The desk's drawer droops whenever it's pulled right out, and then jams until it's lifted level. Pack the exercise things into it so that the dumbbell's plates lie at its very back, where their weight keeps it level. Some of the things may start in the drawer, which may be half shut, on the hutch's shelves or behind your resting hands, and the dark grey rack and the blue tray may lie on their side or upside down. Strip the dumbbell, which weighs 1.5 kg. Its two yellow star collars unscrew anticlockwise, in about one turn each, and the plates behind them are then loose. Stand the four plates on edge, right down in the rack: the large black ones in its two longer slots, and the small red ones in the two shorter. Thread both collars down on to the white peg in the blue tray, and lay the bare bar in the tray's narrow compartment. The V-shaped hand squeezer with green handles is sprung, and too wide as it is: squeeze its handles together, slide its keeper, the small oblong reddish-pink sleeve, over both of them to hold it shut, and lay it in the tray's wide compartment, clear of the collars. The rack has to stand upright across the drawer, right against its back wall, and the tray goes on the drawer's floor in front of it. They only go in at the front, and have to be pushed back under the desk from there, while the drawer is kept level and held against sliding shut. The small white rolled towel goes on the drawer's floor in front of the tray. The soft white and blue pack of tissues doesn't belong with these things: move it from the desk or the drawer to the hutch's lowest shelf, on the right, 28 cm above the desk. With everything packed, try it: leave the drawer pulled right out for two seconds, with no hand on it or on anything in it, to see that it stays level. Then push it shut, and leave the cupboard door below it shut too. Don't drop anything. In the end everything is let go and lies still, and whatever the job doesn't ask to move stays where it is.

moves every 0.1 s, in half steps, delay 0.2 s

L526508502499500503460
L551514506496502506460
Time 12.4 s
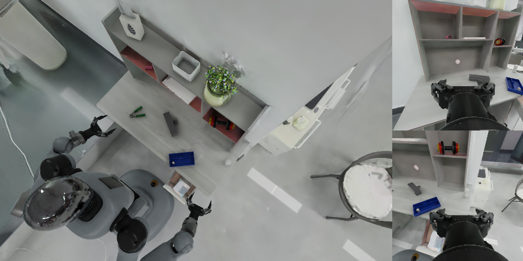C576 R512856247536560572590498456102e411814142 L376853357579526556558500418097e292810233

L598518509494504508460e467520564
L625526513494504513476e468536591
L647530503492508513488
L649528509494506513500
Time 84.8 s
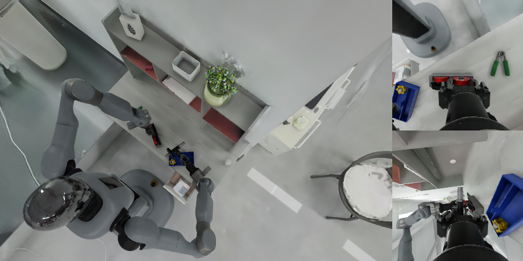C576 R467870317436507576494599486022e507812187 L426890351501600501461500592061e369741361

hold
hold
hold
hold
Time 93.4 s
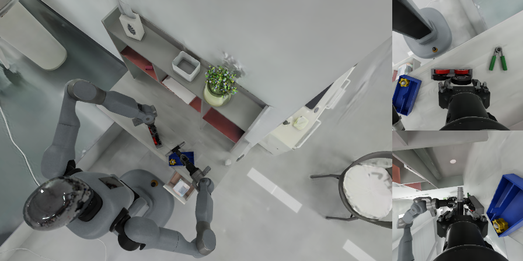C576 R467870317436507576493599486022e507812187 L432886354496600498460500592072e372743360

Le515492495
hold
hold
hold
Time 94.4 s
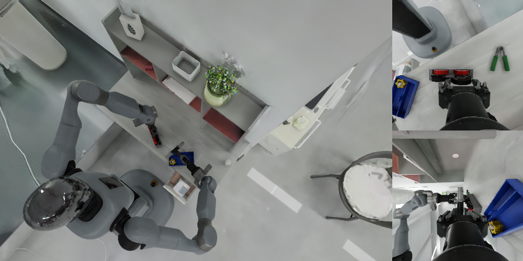C576 R466872315425508565509600497022e509810196 L431890354496600498460500591072e375743360

R516512505532452457490
R514512504531452456490 L498482501e511474488
R513512502533452455490e516456590 L499462503e509456482
R513510502534450457490e513452582 L493450511502500499512
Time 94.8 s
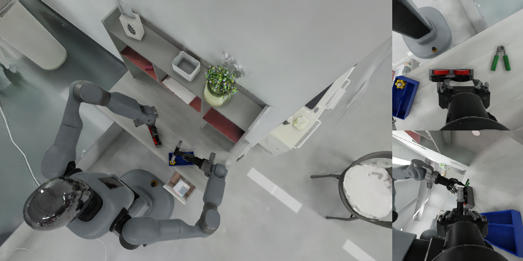C576 R469876314410526535538586534022e514804217 L432887354496600498460500592079e377739358

R510512499531448456490 L480450515501500502512
R509508501531450456490 L450482540500500500509
R508508499534450457490 L429512566
R504506499534448457490 L405530581500496500500e444504515
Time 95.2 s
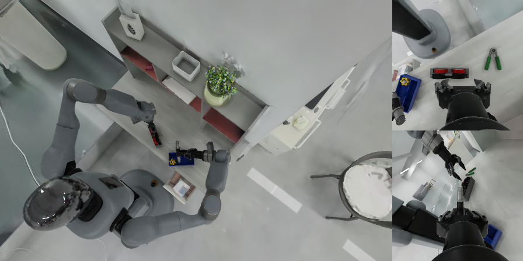C576 R472879313413548513544563563022e516797228 L429879359497600499461500592090e373733357

R502506499534448457490 L408530584e451504510
R500504500534448457490 L411526587501498497500
R499506496532448457490 L415526586
R498506494533446459490 L435520562
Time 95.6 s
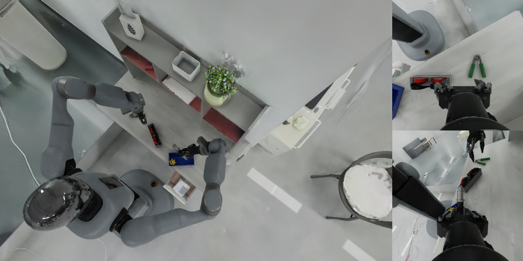C576 R475882312432573499531531590022e518787233 L410885376498600499460500592090e362734360

R500506494533446459490 L454516545502498499500e498498501
R497504492525458466490e509456497 L480510522e520490495
R493502492519468475490 L491502510
R496502493511484488490
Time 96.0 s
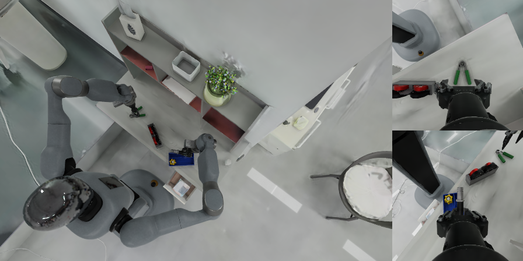C576 R477885312460592498500503600022e520778233 L400888386499600500459500591090e357735361

R492498494
R497498499
hold
hold
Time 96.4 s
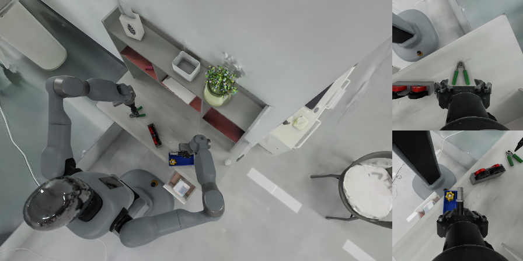C576 R476885311463593499496500600022e520776233 L401888386499600500459500591090e358734360

hold
hold
R497514499 L499518498500498500500
R496528499 L499534498500496500500
R494538496 L497548499
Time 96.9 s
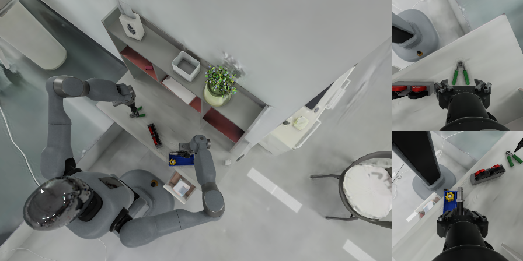C576 R476885312463593499496499600022e520776233 L401889386499600500459500591090e359736361

R495540497 L501552502
R499536498 L501544502e529528505
R501534497 L503530501e526518502
R508524499 L501518502
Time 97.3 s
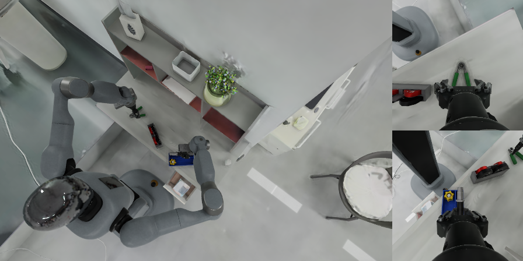C576 R475892311463593499495499600022e519779234 L400898385499600500458500591090e362742362

R513516500 L496516501
R517510501 L498508501500500500460
R521510499 L500502500499500498460
R514508497 L502500499499500498460
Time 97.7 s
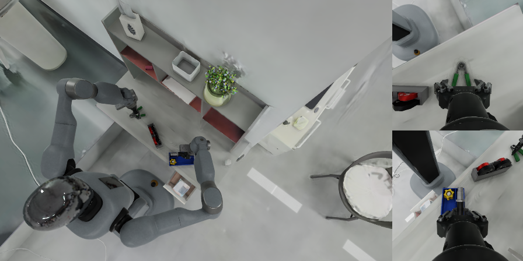C576 R477894312462593499495499600022e519781235 L400901386499600500458500591080e365744362

R507508496 L500500500500500500460e508498497
R503506495 L500502500500500500460e510498499
R503506495 L496502499501500502460
R503506495 L494502500501500502469
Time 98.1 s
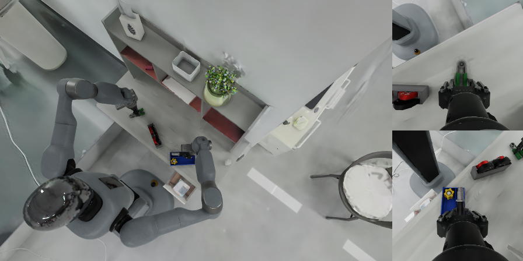C576 R478895312462593499495499600022e519781235 L401901385500600500458500591032e365744362

R503506495 L494502500501500502469
R503506497 L494502500501500502469
R503506497 L494502500
R503504497 L494502500
R503504497 L494502500
R503504497 L494502500
R506502498 L494482500
R507500502 L494462500
R506500500497500499514 L513440496500494500490
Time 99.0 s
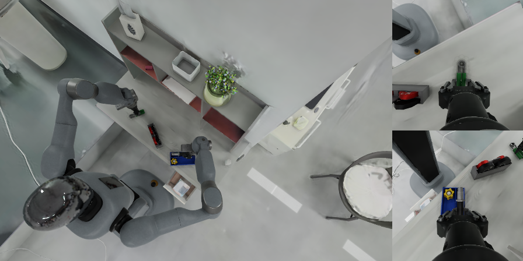C576 R479895312462593499495499600022e519781235 L401899385499600500458500591032e365741361

R503500501497500499505 L525432485500488500490
L561428467499476498490
L591428450499466498490
R507474502 L612438443500464500490e559460469
